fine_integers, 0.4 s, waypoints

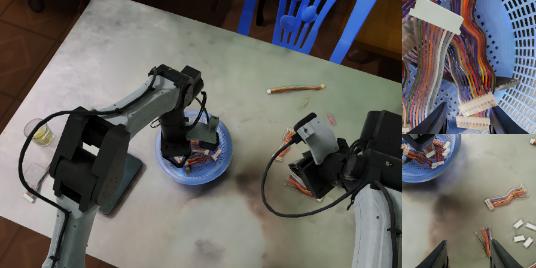R 261 -229 187, 43 38 -82, 65 -76 -2, 36. L 323 24 22, -29 -9 -95, -95 -9 30, 35. Camera 0 -42 872, 42 2 -91, 4 -100 0
26147,-22853,18717,-26313,-9566,-8193,3551,32343,2436,2206,21274,-19183,-2319,3542

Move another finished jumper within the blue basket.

26136,-22843,18735,-26294,-9563,-8204,3564,32501,2664,2779,21643,-19250,-2809,3416
